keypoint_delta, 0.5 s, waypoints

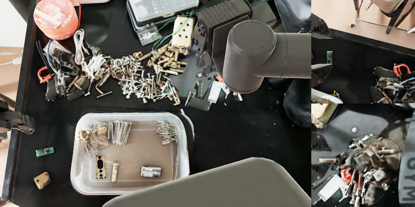R 130 770 283, 0 100 0, 41 0 -91, 20. L -308 689 110, 0 100 0, 98 0 22, 49. Camera 802, 0 97 24, 100 0 0

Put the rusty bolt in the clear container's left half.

R500517499499500503503500495 L500500500504500501495500499
